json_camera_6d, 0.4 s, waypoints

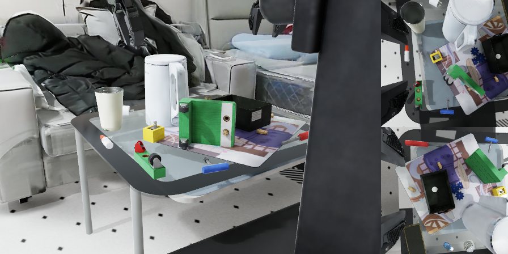R 235 -284 1152, -19 96 22, -51 -29 81, 82. L -148 -206 916, 16 88 44, 46 33 -83, 68. Camera 387, 0 -94 -33
{"right": {"position": [0.235, -0.284, 1.152], "rotation": [-0.840, -0.047, -0.541, -0.508, -0.286, 0.813], "gripper": 0.082}, "left": {"position": [-0.148, -0.206, 0.916], "rotation": [0.875, -0.336, 0.348, 0.455, 0.329, -0.827], "gripper": 0.068}}

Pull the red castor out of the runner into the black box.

{"right": {"position": [0.235, -0.284, 1.152], "rotation": [-0.840, -0.047, -0.540, -0.507, -0.285, 0.813], "gripper": 0.082}, "left": {"position": [-0.100, -0.212, 0.895], "rotation": [0.996, -0.088, -0.012, 0.029, 0.457, -0.889], "gripper": 0.056}}
